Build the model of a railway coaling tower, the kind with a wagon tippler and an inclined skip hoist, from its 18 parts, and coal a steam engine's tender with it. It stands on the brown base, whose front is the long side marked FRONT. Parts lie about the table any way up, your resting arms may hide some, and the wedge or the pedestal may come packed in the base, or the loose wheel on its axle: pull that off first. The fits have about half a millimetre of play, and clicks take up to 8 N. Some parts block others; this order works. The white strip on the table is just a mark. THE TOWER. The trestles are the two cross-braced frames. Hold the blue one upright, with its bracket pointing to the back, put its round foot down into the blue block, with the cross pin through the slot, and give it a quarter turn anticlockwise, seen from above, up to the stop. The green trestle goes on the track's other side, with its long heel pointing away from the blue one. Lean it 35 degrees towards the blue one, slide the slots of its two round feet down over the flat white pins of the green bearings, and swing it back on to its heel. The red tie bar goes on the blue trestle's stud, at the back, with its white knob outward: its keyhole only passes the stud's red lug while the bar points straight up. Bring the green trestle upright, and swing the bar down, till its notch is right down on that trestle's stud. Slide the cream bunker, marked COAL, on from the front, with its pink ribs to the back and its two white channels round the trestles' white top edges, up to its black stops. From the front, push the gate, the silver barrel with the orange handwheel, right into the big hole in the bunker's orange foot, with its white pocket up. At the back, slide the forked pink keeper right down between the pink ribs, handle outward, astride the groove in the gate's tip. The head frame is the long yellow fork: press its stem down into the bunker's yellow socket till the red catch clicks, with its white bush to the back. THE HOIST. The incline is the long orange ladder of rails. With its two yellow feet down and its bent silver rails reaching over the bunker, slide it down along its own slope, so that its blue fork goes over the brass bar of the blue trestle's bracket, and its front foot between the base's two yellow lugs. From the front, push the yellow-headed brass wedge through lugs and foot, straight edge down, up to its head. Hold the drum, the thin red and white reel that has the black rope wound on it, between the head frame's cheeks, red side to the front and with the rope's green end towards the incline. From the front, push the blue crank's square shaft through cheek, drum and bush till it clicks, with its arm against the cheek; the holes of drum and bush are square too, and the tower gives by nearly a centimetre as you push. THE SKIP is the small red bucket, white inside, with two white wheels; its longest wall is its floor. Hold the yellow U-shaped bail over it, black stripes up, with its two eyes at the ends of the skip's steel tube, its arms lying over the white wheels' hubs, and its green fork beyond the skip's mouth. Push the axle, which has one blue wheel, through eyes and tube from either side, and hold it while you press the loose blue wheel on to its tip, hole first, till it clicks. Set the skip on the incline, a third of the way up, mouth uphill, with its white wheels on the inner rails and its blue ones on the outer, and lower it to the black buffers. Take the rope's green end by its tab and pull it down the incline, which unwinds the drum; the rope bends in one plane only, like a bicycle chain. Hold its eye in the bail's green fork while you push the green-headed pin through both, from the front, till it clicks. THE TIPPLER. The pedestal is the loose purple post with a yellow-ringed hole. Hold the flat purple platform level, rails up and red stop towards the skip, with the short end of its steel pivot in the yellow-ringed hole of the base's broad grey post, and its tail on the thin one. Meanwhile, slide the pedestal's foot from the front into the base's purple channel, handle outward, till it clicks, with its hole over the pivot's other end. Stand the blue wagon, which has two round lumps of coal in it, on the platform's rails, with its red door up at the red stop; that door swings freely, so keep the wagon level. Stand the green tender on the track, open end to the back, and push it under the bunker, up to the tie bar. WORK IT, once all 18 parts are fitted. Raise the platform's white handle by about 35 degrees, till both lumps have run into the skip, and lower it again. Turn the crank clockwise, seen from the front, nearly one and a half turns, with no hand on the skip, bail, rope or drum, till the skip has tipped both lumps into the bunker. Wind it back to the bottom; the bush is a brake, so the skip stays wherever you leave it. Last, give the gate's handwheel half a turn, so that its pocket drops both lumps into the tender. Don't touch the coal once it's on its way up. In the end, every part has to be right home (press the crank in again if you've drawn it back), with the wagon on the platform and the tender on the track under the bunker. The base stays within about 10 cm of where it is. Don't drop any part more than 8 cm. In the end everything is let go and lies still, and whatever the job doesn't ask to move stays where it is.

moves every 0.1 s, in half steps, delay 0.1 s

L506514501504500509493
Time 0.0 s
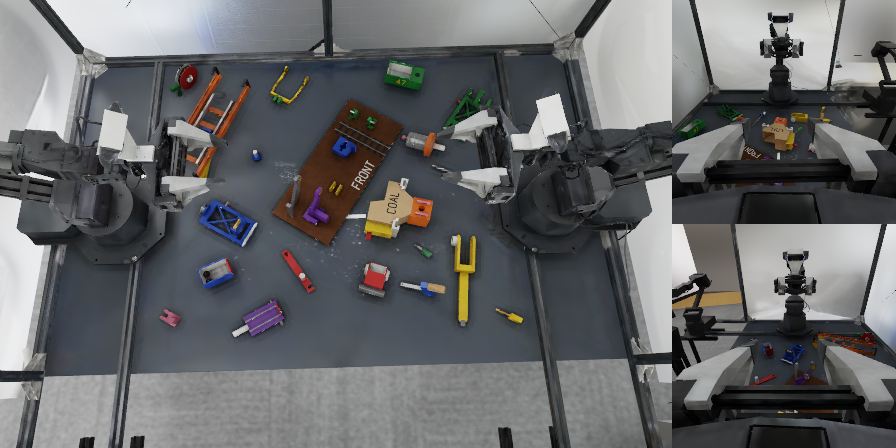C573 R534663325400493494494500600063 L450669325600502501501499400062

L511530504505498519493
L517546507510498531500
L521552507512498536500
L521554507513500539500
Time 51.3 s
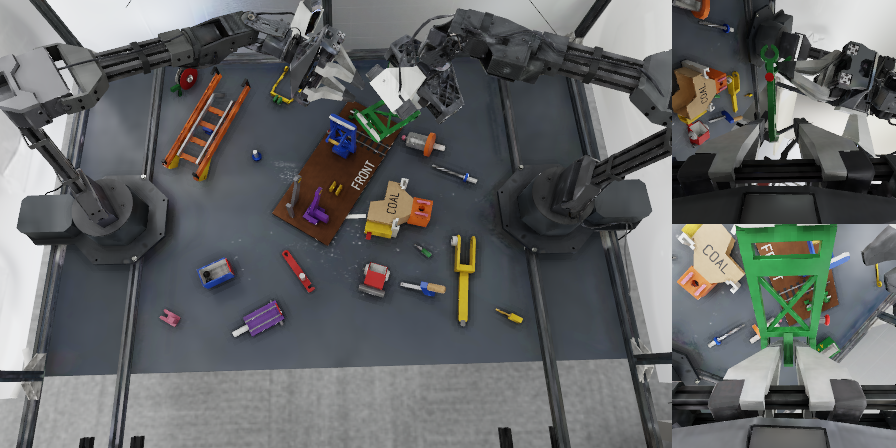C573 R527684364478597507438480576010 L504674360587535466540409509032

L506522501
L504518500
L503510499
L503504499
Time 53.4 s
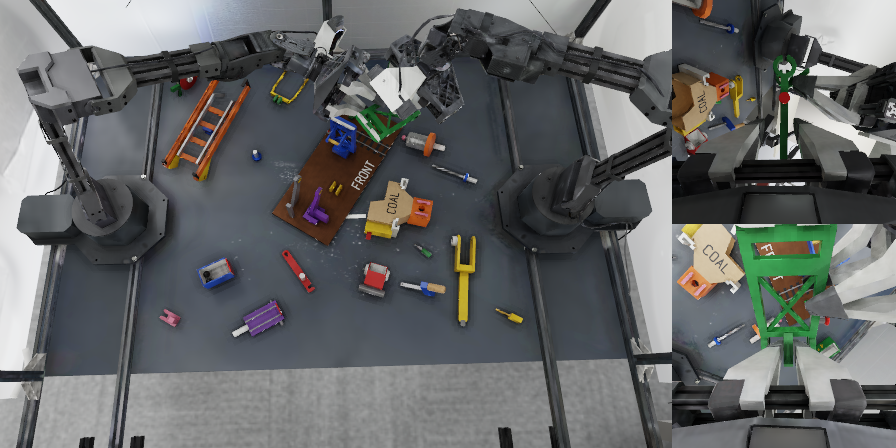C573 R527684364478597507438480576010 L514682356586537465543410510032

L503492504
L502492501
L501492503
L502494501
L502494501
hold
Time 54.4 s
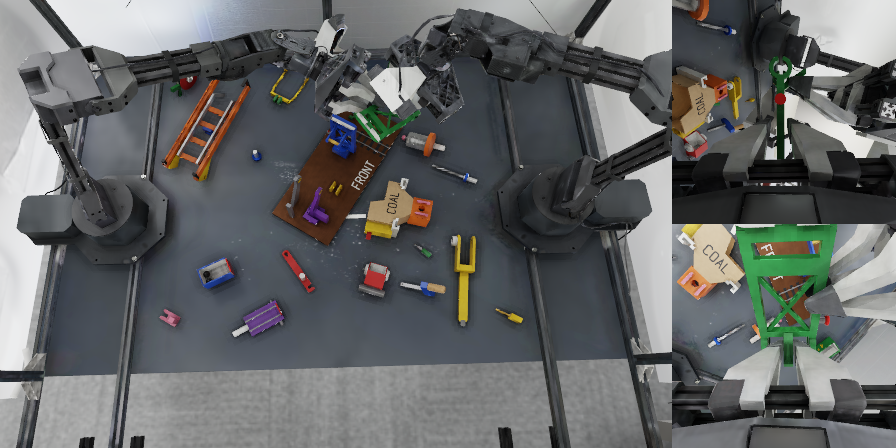C573 R527684364478597507438480576010 L515681356587536466542410509008

L498502499502500501493
L498502499502500501493
L497502501500500500493
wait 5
R498500499499500502514
R500502500500500500510
R500502500500500500507
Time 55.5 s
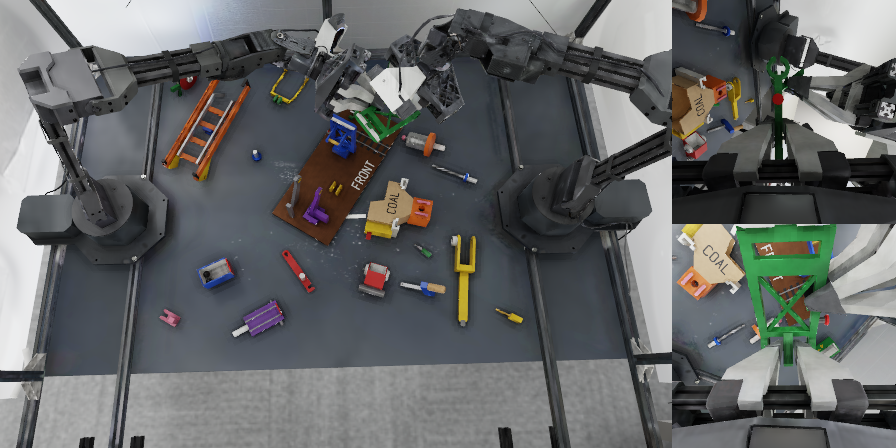C573 R527684363477597507439480576020 L515682356587537466542410509008

hold
hold
L502496501
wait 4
R504484500
R508470498
R508444498 L500496500
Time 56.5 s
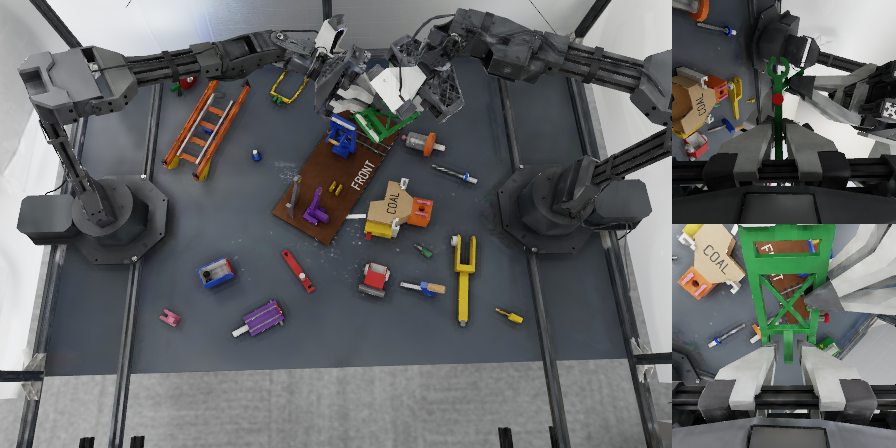C573 R528683363478597507438480576020 L515682356586537466542410509008

R507422499
R504416500
R503414504497504501500 L497506510495496504493
R499414506495506502500 L492514518489492508493
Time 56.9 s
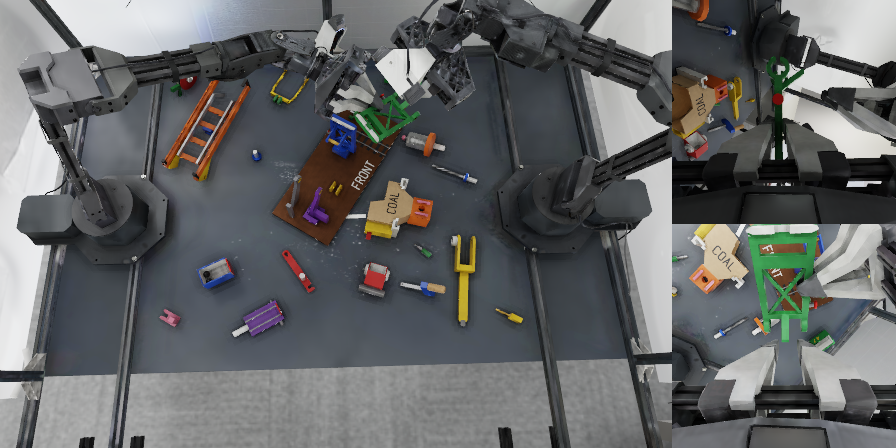C573 R529669363477597507438480576020 L515682356586537466542410510008

R496426507493508501500 L493516521487492507493
R491468520483516502500 L484532537480486512493
R486502529473524503500 L478550552471480516493
R484528537468530505500 L474564559465476522493
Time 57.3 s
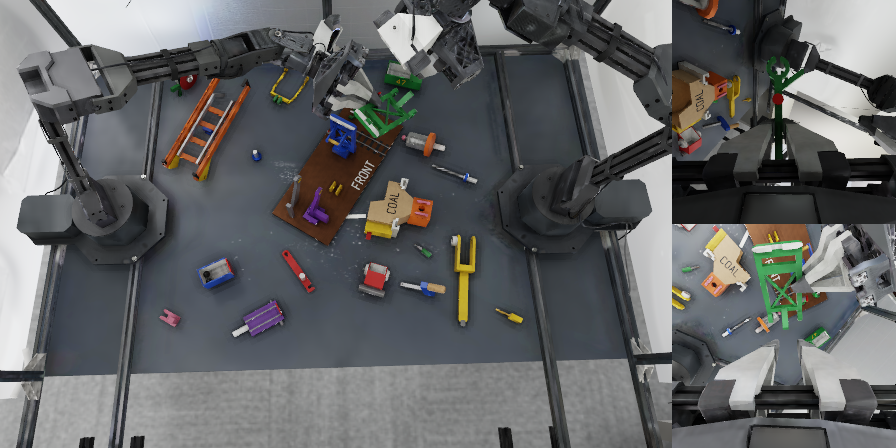C573 R528661365476597501445486582020 L513683360587537468545414523008

R483540539469532506500 L471566560463476521493
R484548537469534506500 L469568556463476521493
R488560534468532505500 L468568553461476520493
R491560536469534506500 L467570550461476520493
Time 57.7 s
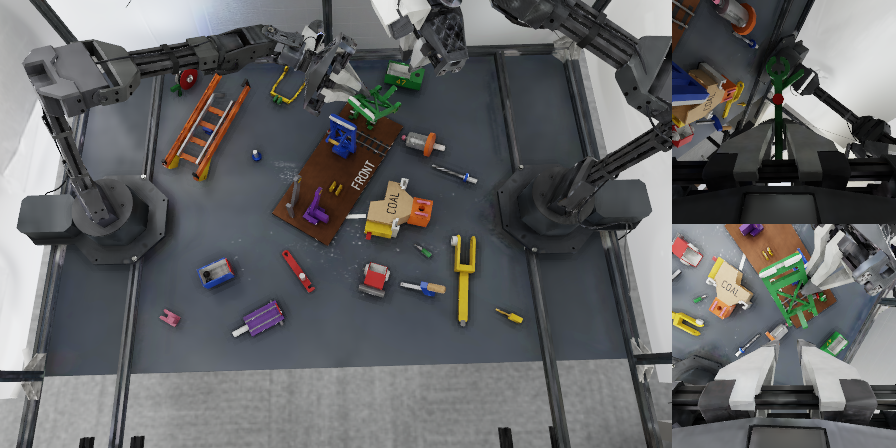C573 R525667371470595489463499593020 L508692370587540472549427547008

R494560536469534506500 L465570549461476520493
R495556534471534507500 L466576545462476518493
R497552535471534507500 L464584544463476516493
R498538524477522503500 L472568530473484512493
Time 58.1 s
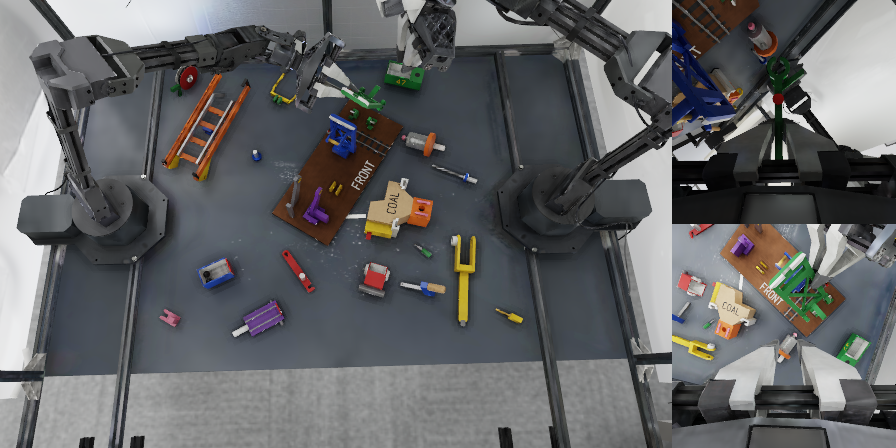C573 R524676377463591481482513598020 L503702378587543475547443568008

R500536525479522504500 L482572515483492509493
R500538525478526506500 L488588505490496506493
R501534523482524504500 L492580498493498505493
R503536527479526504500 L491570500495498504493
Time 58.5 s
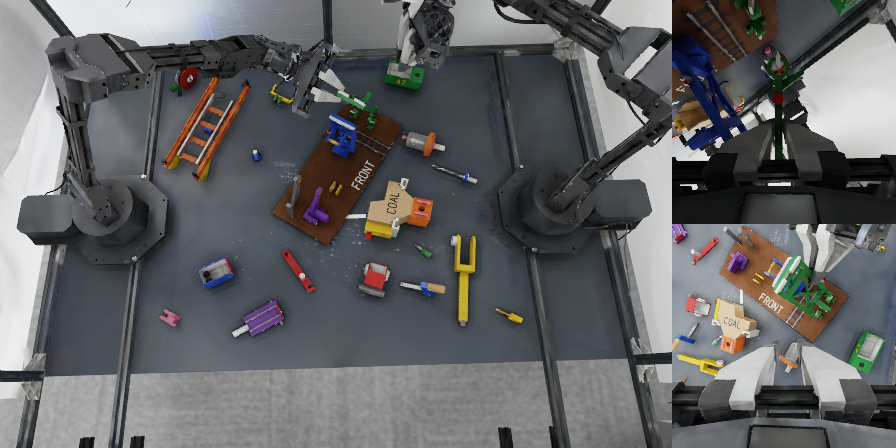C573 R525681381457587478495522597020 L502712380587543476546449573008

R504540530476530505500 L493562501
R506546538473536508500 L491548500495498504493
R510546540473538508500 L491532500495498504493
R512550541473538508500 L491522500
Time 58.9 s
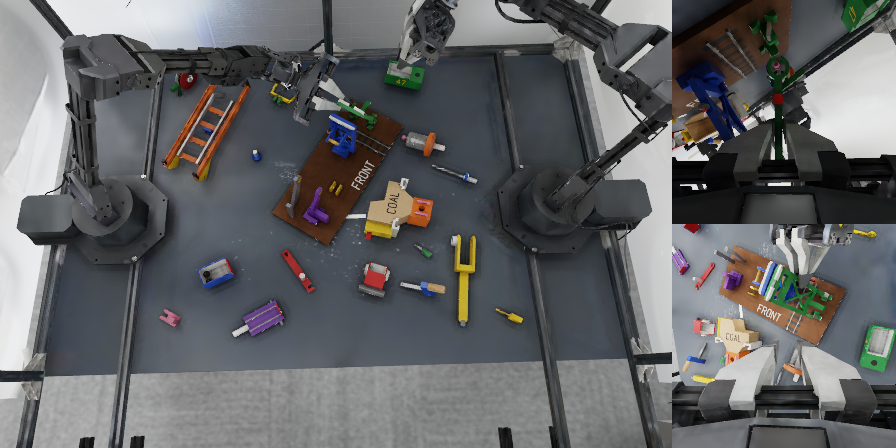C573 R525687386449582476512535593020 L502717380587543476545449573008

R512554541473538508500 L491522500
R512564541473538508500 L491522500
R513570542475538509500 L491520500
R511578529481528505500 L493516501
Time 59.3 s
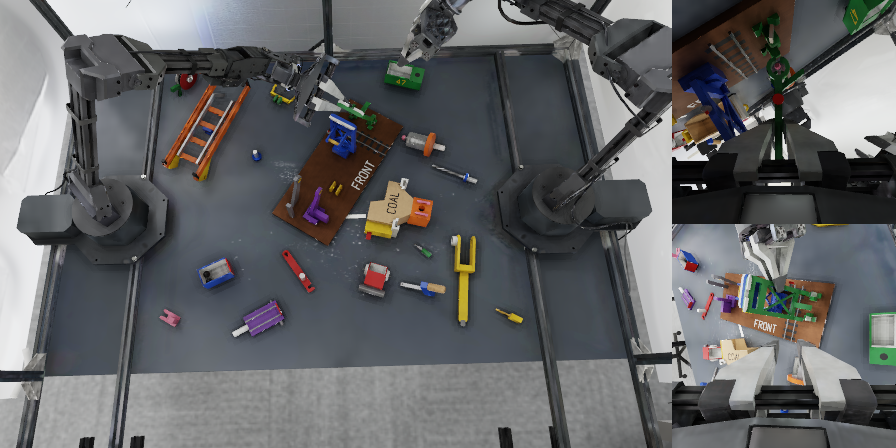C573 R527697394440576477530548582020 L501719380587544476546450573008

R507578516487516502500 L496510500
R503570506494506503500 L497504501
R502558501495504502500
R503542502
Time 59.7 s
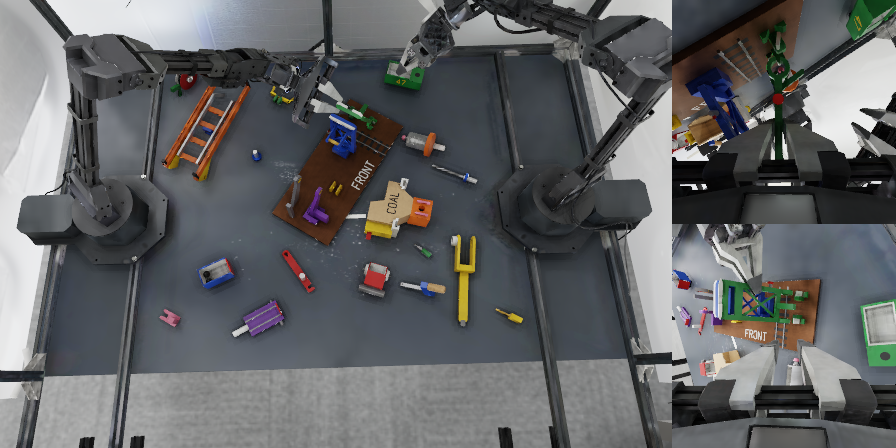C573 R528707396437575478535552578020 L501720380586544476546450574008

R506536501
R504532500
R505530498
R505526498
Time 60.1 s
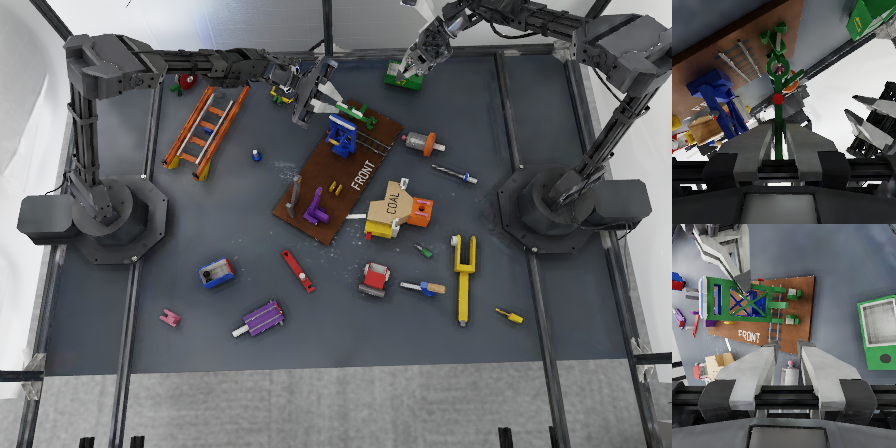C573 R528713396437575478536553577020 L501720380586544476546451574008

R507524499
R505524498
R505524498
R505522498
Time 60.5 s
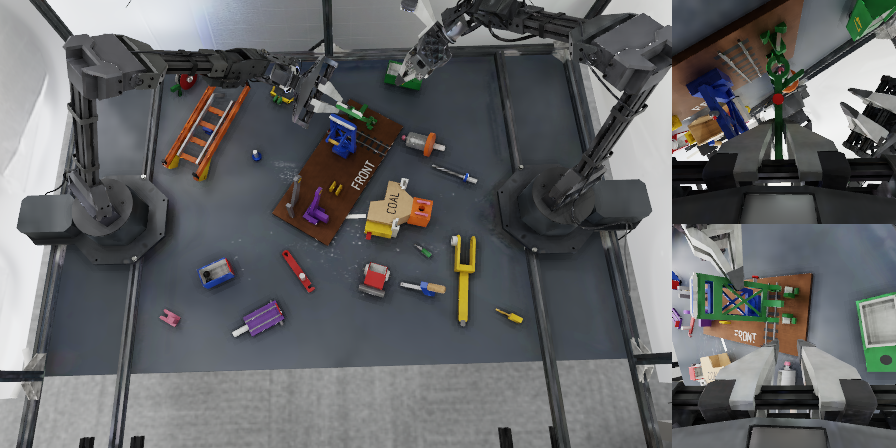C573 R528716396437575478536553577020 L501720380586544476546451574008

R505516498
R504510500
R505508498
R505506498
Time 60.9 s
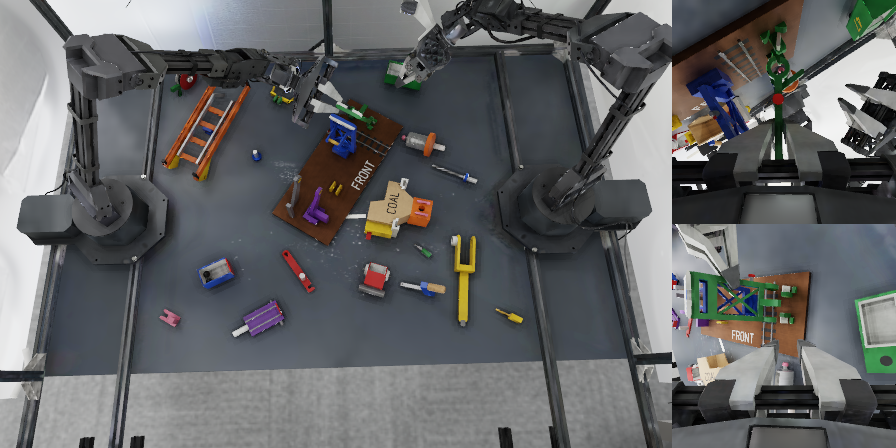C573 R529717395437575478536553577020 L501720380586544476546451574008

R504508497
R504508500
R503506499
hold
hold
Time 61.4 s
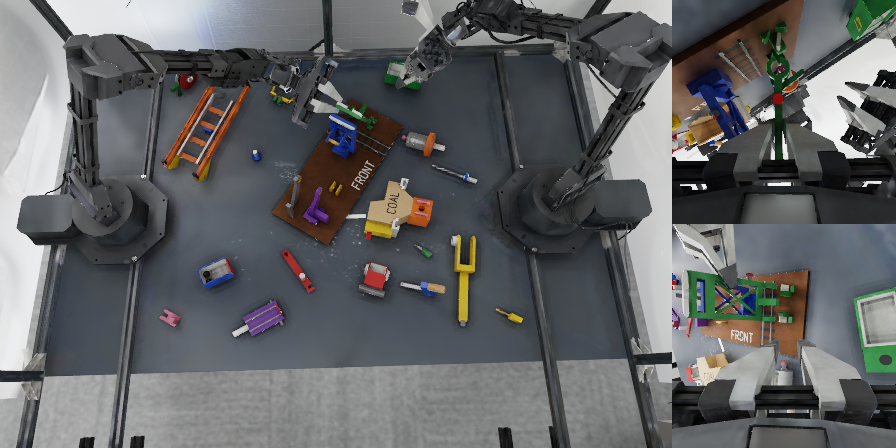C573 R529718396437574478536553576020 L501720380586544476546451574008

hold
L498504499505500496493
L497508496508500493493
L498512495511500492493
L497514496511498492493
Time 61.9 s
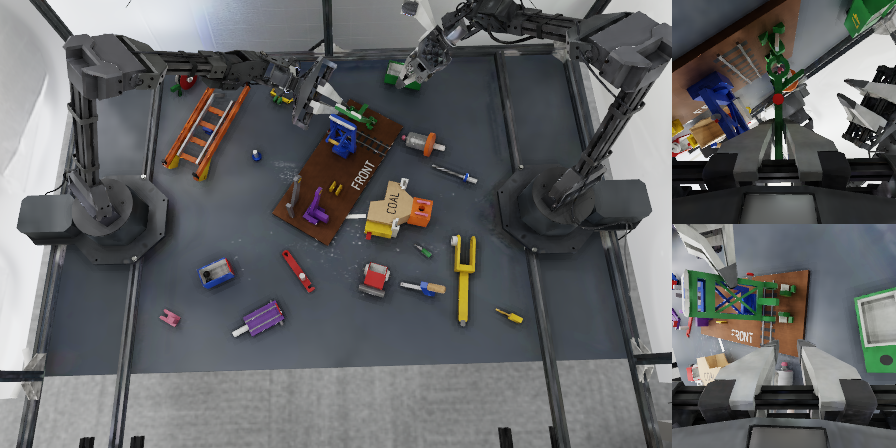C573 R529718396437574478536553576020 L500720380588542478544445571008

L498512495507498495493
L500506496
L503504495
L502504497
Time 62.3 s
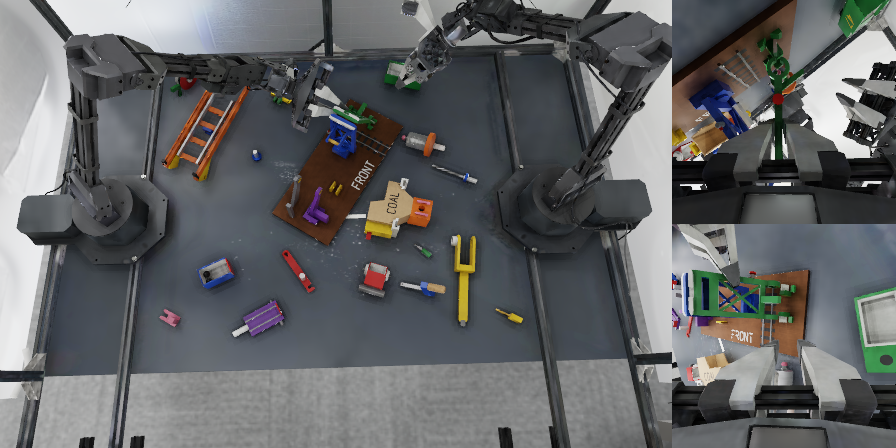C573 R529718396437574478536553576020 L500721380589541480542442570008

L503504495
L503504495
L503504495
L502502497
L502500497
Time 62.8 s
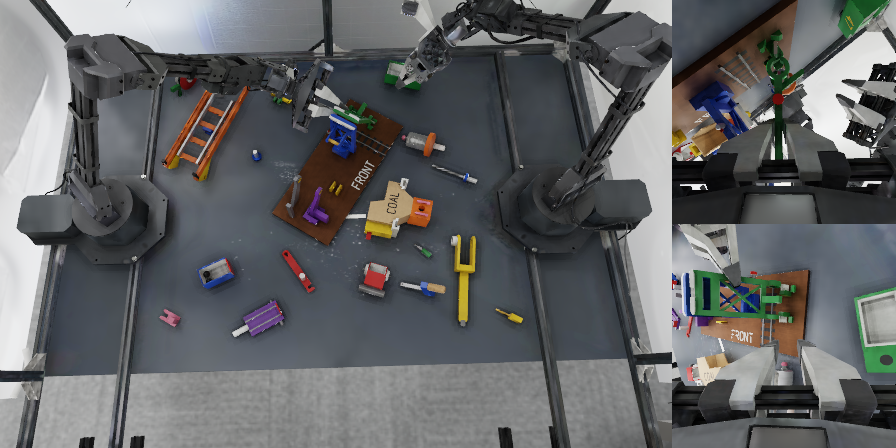C573 R529718396437574478536553576020 L500722380589541480542442570008

L500500496
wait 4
L503500499
L503502499
hold
hold
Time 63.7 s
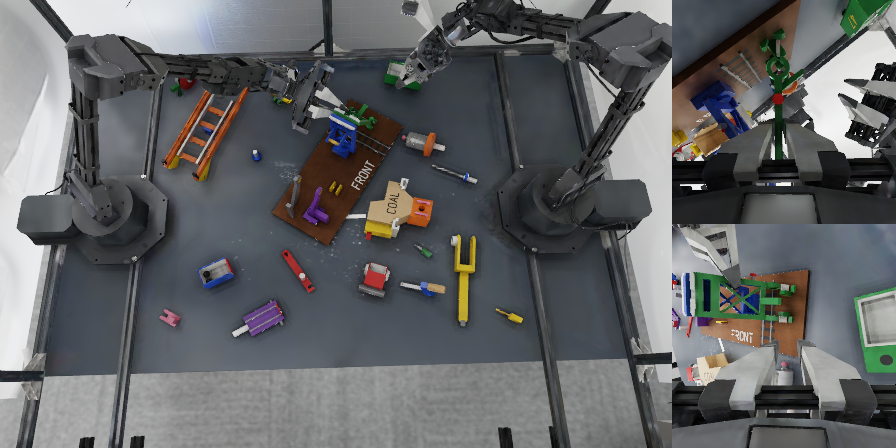C573 R529718396437574478536553576020 L500722380589541480543442570008

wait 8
L503498504
L503498504
L503498504
hold
hold
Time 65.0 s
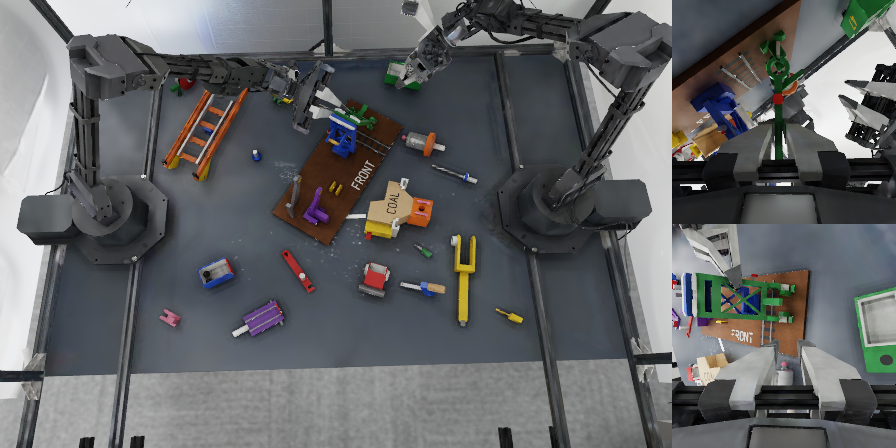C573 R529718396437574478536554576020 L501723380589541480542442570008

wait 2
L501502503
L502502501
L503502502
L501504503
L503504504
L504506505
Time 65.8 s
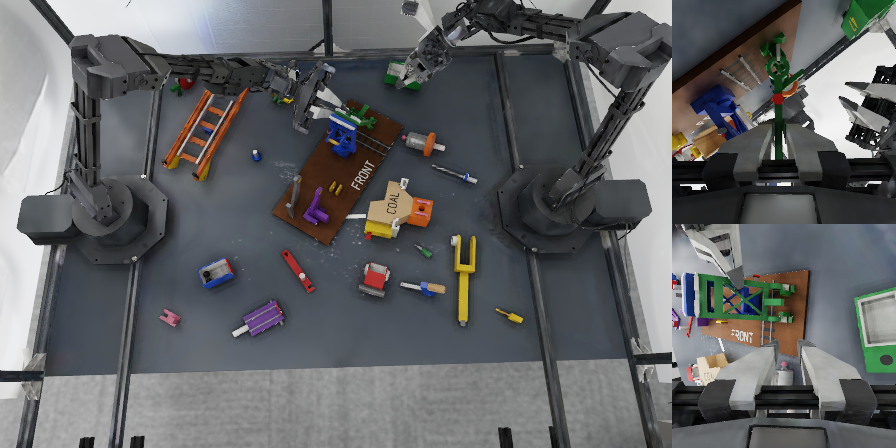C573 R529718396437574478536554576020 L501723380589541480543442570008

L500500500
hold
hold
hold
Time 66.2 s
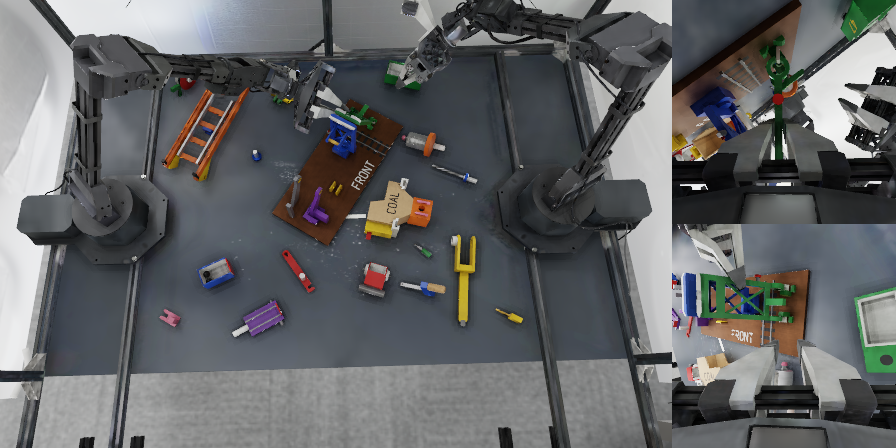C573 R529718396437574478536554576020 L501724381589541480542442570008

L502500501
L503500504
L503502502
L503500502
L504502500
L504504497
L502504497
L499504497
L498504499
L497504498
L497502501
L496502500
L498500503
hold
L501500503
L502500501
hold
L503498499
L502500501
L500502500
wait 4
L502504501
L501504503
L501504503
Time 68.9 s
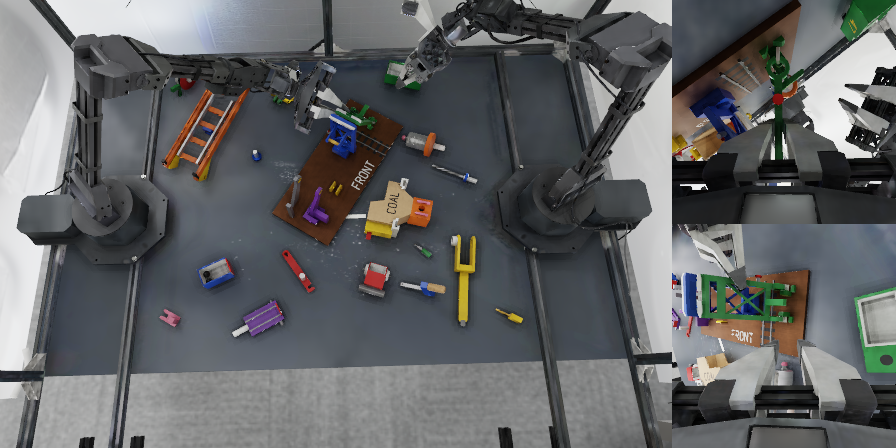C573 R529718395437574478536554576020 L501724381589541480542442570008

L502506501
L503506502
L503506502
L502504501
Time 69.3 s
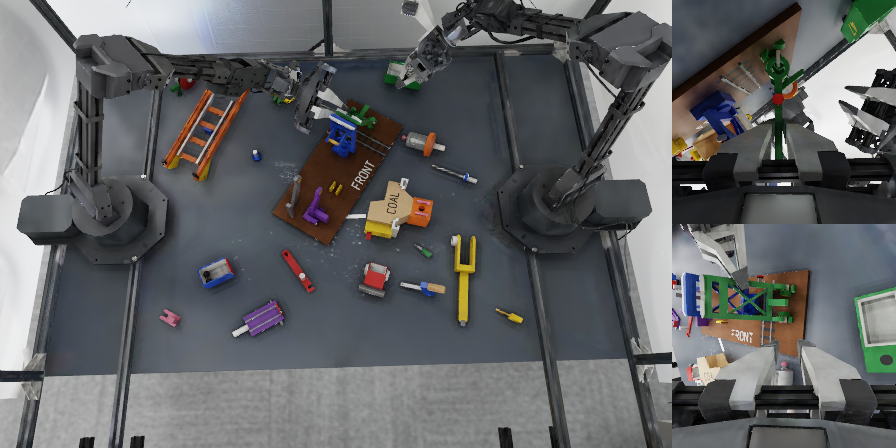C573 R529718395437574478536554576020 L501725381589541480542442570008

hold
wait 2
L503502504
L503506504
L504506505
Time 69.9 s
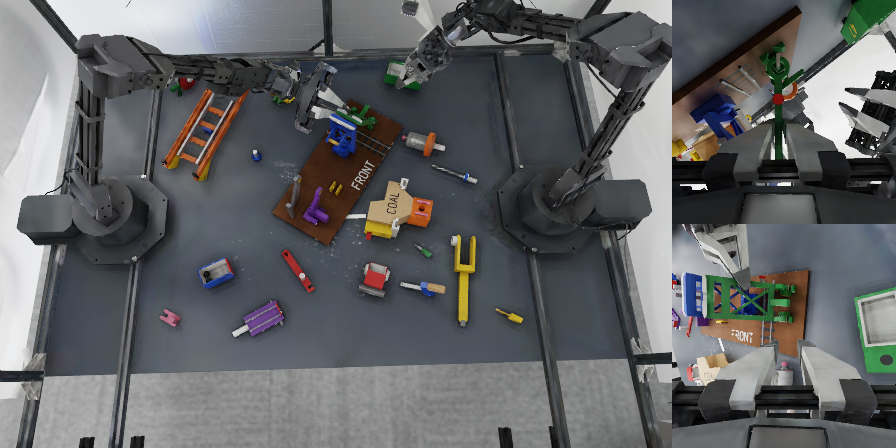C573 R529718395437574478536554576020 L502725381589541480542442570008

L503506504
L503506504
L503506504
L501504503
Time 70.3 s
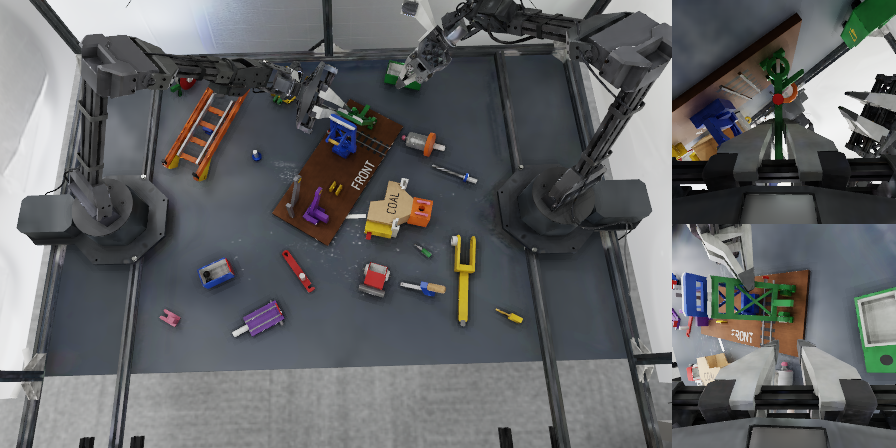C573 R529718395437574478536554576020 L502726382589541480542442570008

hold
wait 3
L503500502493500505493
L505498507486500508493
L506494510479500513493
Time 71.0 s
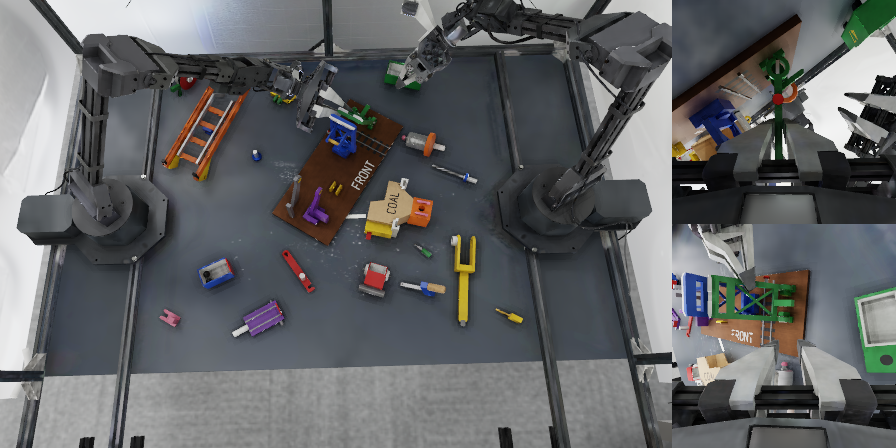C573 R529718395437574478536554576020 L502726383588542478544446572008

L508494514472500517493
L508496514470500520493
L507498516470500520493
L508498514470502520493
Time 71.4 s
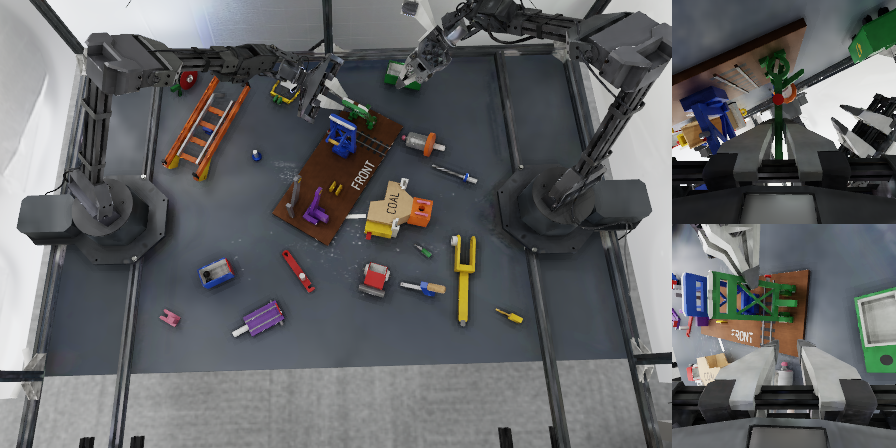C573 R529718395437574478536554576020 L504724385583546470548465580008

L507498516470502520493
L508502514469502522493
L507502516469500522493
L507504516470500520493
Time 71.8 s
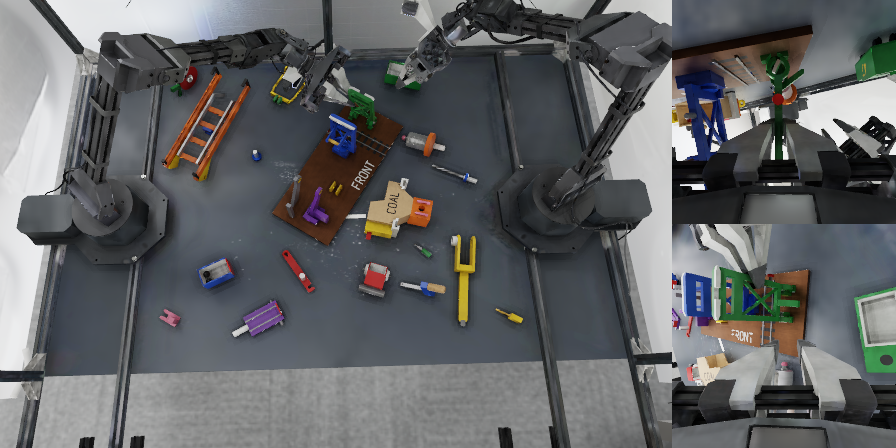C573 R529718395437574478536554576020 L505724388578549461551485584008

L506504517471500518493
L506504510479500513493
L504506509482500513493
L505506512480500516493
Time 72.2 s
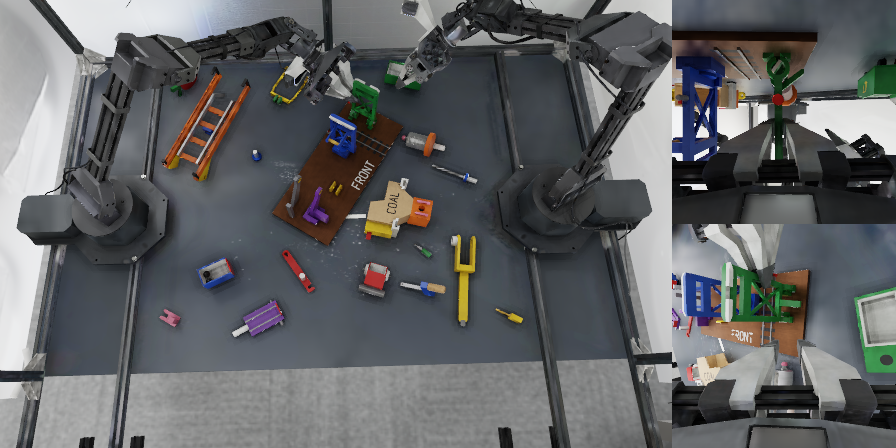C573 R529718395437574478536554576020 L507723390573549453552504585008

L503506511481500514493
L502508508482500513493
L504506509481498514493
L503506506485498510493
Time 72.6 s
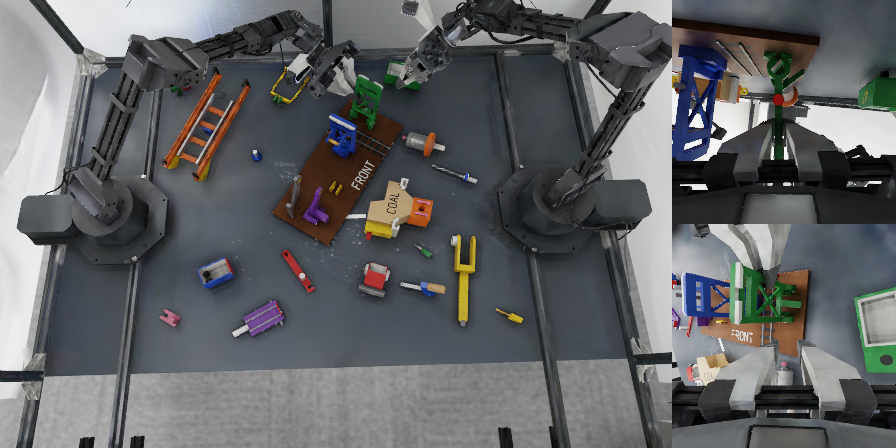C573 R529718395437574478536554576020 L508724392568549446553517583008

L500506504492496507493
L498506503494496506493
L498506503495494504493
L498506503495494504493
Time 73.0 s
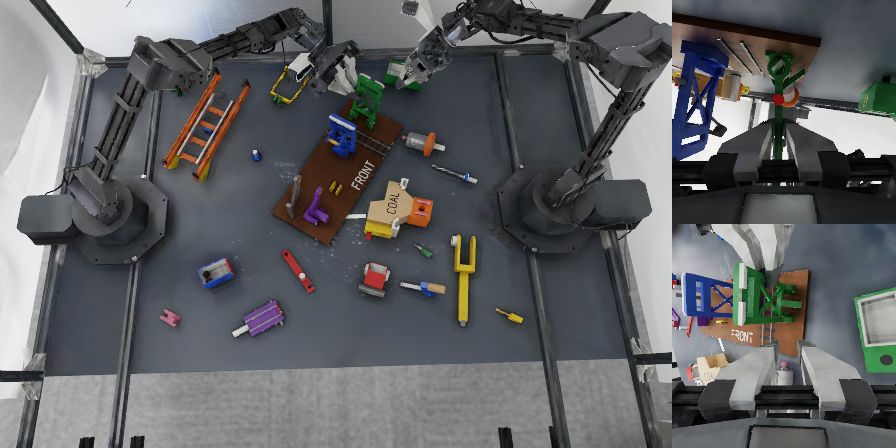C573 R529718395437574478536554576020 L508724392567549445554519582008

L498508503494494506493
L498508503494494506493
L498508503495494504493
L498506503495494504493
L499502502495496504493
L501496503496496503493
L499498502496496503493
L499500502496496503493
L501496503496496503493
L501498503496496503493
L501496503496496503493
L501498503496496503493
L501496503496496503493
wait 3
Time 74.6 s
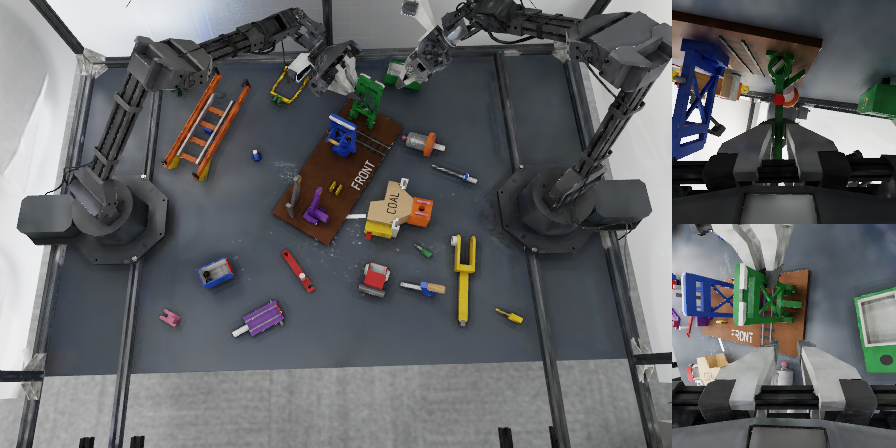C573 R529718395437574478536554576020 L508724392567549445553520582008

hold
L499498502498498499527
L499498502500498500527
L499500502501500498520
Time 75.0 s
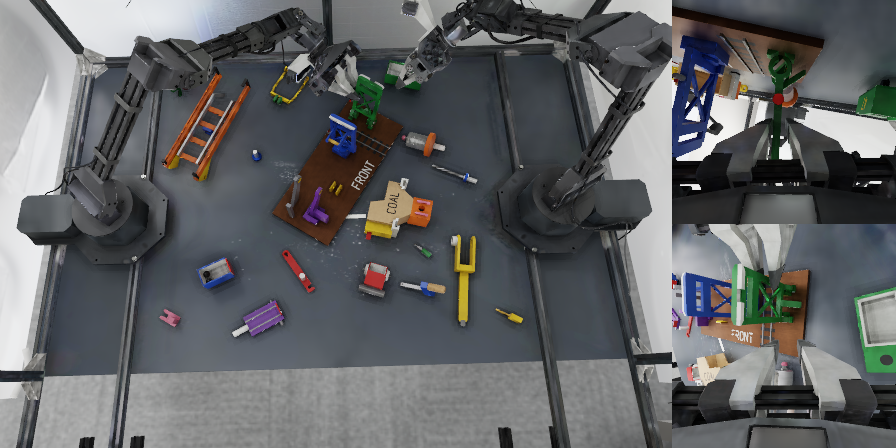C573 R529718395437574478536554576020 L509724392568549445551522583030

hold
hold
hold
hold
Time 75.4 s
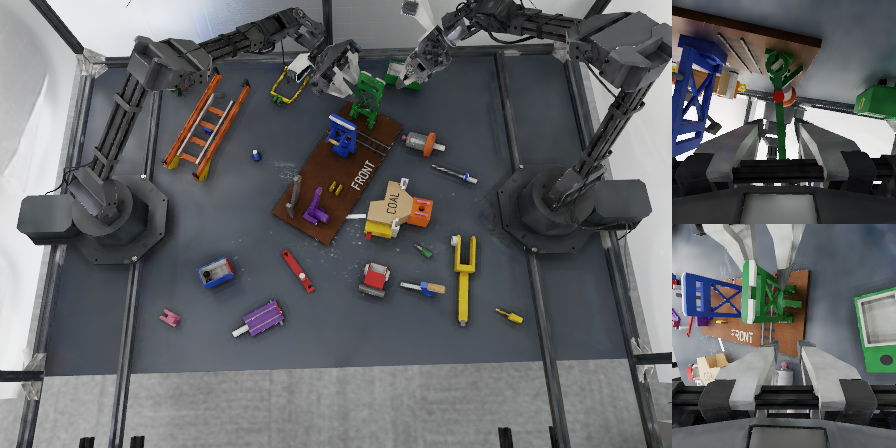C573 R529718395437574478536554576020 L508724392568549446551522583034

hold
hold
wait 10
L483488514
L468474524
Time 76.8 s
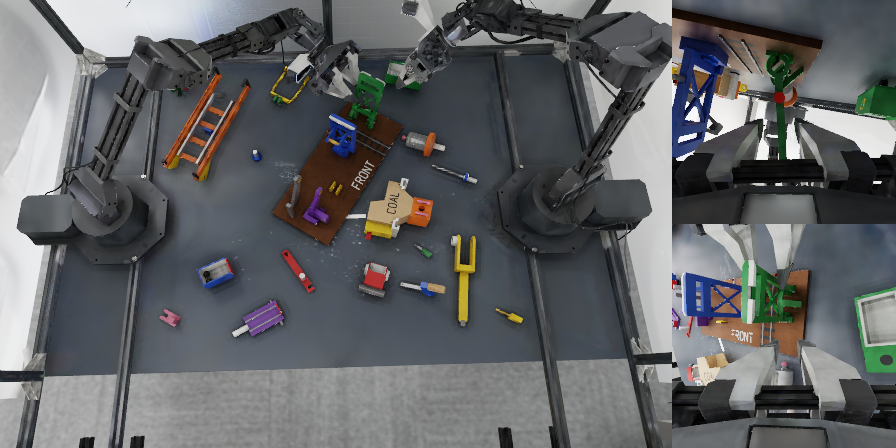C573 R529718395437574478536554576020 L508724392568549445552522583034

L450450525497490505500
L440426517492480509500
L426406505489480503500
L413402495488484493500
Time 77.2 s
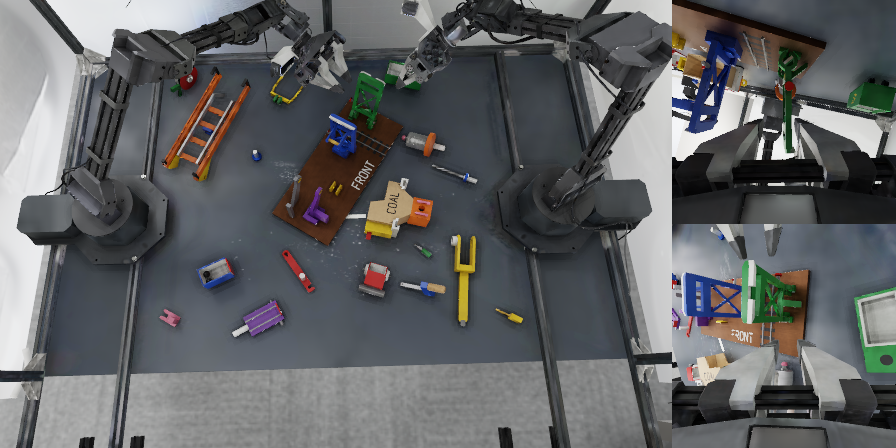C573 R529718395437574478536554576020 L497715395571548448544528586034

L404402495490490481500
L398402498494492469500
L399408492498496462500
L404412483503498458500
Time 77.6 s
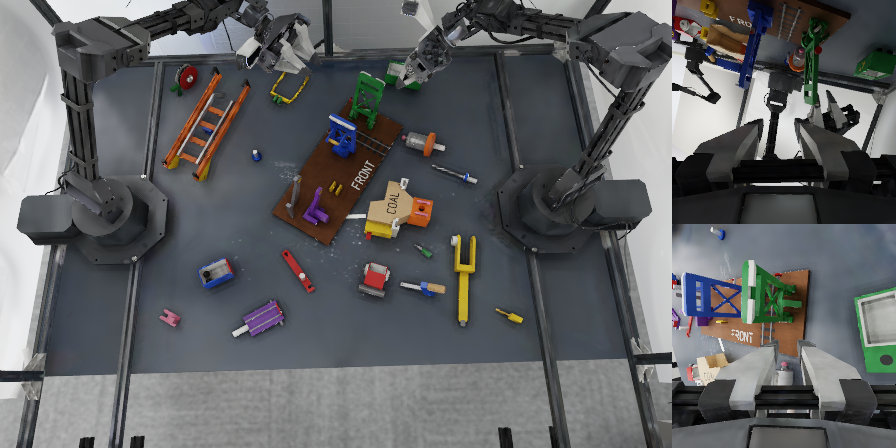C573 R529718395437574478536554576020 L480699395580534451543524587034

L426434461512506463500
L444452444519512467500
L476482425522522480500
L498504414525530491500
